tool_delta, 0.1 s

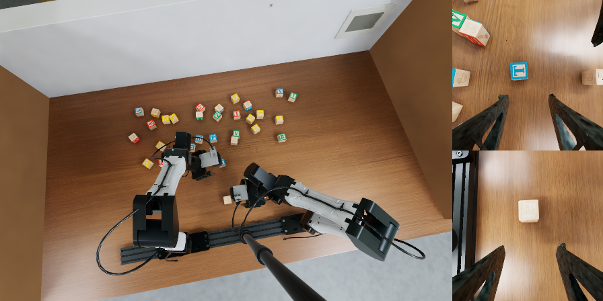R 63 895 75, -52 85 -12, -15 5 99, 61. L -65 902 192, 55 84 5, 23 -9 -97, 62. Camera 952, 0 96 28, 100 0 0

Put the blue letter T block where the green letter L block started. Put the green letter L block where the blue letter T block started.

R505539475498505494502 L501523469506503509501
